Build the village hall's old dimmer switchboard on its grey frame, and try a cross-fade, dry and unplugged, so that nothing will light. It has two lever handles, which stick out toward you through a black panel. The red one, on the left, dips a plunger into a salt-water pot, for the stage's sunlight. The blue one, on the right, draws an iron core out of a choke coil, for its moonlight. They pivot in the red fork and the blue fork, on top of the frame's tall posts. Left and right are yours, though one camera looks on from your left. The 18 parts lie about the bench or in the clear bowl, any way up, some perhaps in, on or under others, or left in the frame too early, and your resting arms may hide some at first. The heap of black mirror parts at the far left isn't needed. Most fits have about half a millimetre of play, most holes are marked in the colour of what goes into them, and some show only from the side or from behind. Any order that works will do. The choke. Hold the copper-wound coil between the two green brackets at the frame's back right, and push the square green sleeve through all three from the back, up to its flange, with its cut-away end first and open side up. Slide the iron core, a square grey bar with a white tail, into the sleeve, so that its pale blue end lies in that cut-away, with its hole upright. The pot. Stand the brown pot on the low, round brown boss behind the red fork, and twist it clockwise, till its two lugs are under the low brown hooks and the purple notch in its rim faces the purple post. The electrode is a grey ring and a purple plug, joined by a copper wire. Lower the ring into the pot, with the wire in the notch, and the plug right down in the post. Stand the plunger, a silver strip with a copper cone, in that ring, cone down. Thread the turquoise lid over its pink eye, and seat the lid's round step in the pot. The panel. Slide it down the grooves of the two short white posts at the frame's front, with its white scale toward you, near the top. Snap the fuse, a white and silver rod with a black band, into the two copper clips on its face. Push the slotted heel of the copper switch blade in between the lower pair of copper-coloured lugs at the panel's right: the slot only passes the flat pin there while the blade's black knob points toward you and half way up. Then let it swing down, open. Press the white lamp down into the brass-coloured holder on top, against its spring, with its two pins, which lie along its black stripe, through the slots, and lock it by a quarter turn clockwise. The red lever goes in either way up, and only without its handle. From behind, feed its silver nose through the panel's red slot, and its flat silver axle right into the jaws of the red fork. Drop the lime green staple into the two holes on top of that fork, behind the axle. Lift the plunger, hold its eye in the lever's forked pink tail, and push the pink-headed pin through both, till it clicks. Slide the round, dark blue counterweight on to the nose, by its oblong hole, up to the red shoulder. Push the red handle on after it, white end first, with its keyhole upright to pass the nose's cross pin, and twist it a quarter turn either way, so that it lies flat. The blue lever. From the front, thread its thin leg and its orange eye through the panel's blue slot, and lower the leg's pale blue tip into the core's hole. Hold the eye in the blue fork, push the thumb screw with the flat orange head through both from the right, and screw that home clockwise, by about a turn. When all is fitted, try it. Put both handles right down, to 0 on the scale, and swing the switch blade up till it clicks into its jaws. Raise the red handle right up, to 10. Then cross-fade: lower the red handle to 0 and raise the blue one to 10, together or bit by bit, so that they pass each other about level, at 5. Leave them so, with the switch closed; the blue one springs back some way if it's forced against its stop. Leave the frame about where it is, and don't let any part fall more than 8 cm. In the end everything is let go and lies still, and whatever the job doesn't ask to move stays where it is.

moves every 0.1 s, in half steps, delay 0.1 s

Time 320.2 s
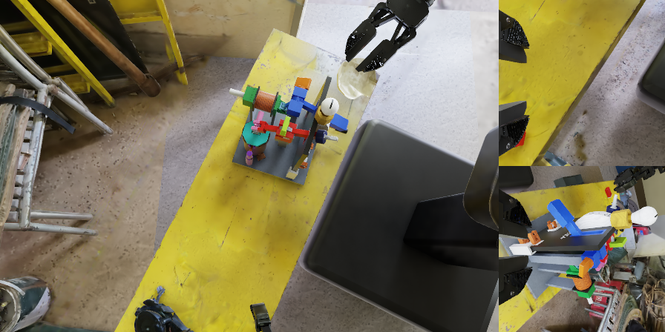C579 R559681342435550443434500575021e658588393 L503709201480595524506526404048e556582151

L480530446478502504500
L483524455482502504500
L489520464486502503500
L496514478492502501500
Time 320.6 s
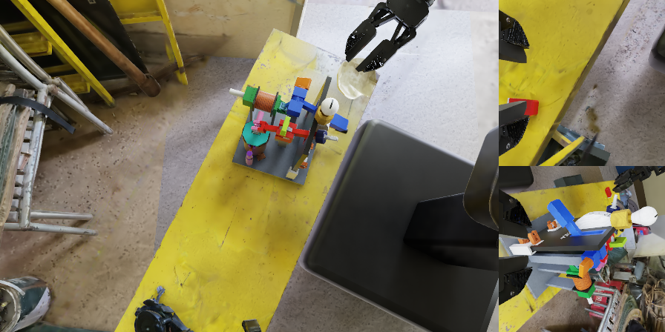C579 R559681342435550443434500575021e658588393 L499714191477597511504512401048e554584151

L496512482492502501500
L494512483492502501500
L494512483492502501500
L496510484494500502500
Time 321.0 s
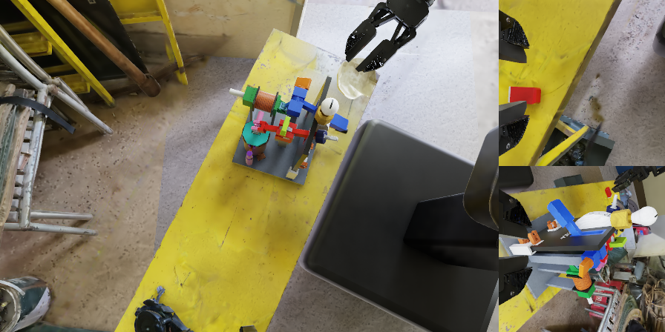C579 R559681342435550443434500575021e658588393 L497716186476597505503505400048e552585152

L498508488496500501500
L500508489496500500500
L499508492
L499506492496502500500
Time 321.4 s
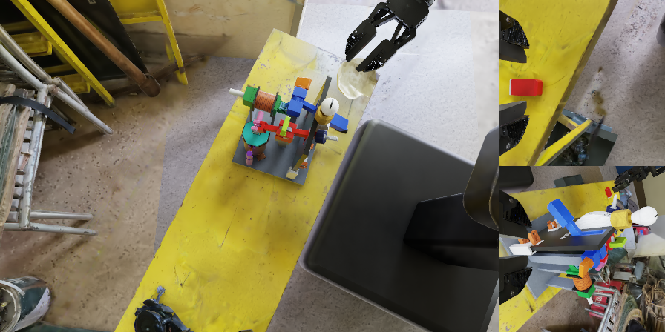C579 R559681342435550443434500575021e658588393 L496717184475597502503503400048e551586152

L498506490
L500506494496502501500
L501504497
L505504502
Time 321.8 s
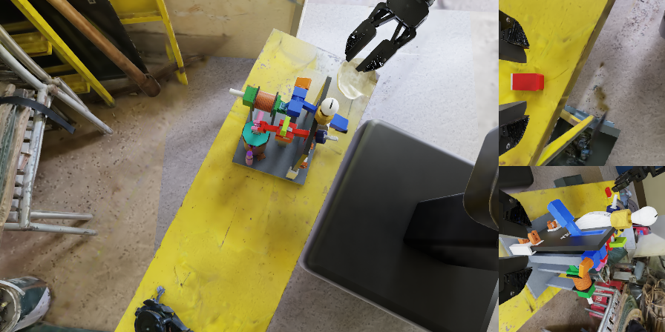C579 R559681342435550443434500575021e658588393 L495718182474597500502501400048e551586152

L505504502
L503502503
L503502503
hold
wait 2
